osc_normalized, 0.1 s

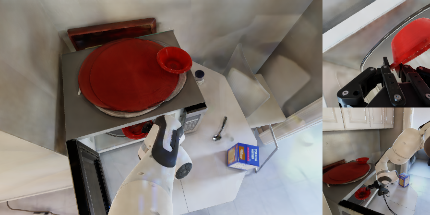R 664 162 130, 74 33 -58, -3 89 46, 18. Camera 344 131 923, 45 -3 -89, -7 -100 0

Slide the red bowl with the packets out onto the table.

[-0.078, -0.016, 0.000, 0.000, 0.002, 0.056, 1.00]
